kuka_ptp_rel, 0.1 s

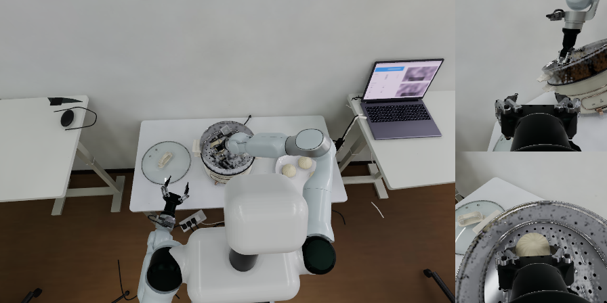R joints -143 -77 80 80 126 -16 20, 635 55 161, 47 33 -82, 57 -82 -1, 81. L joints 100 -70 -37 -115 7 -15 5, 425 247 202, 97 -24 -6, -24 -87 -43, 83. Camera -109 46 1375, 50 -3 -87, -6 -100 0

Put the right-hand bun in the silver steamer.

R: PTP_REL {A1 1.68, A2 0.47, A3 0.58, A4 0.99, A5 0.88, A6 -0.98, A7 0.40}
R: GRIP(83.4)
L: PTP_REL {A1 -3.54, A2 3.45, A3 -1.52, A4 -1.16, A5 -3.37, A6 10.40, A7 4.24}
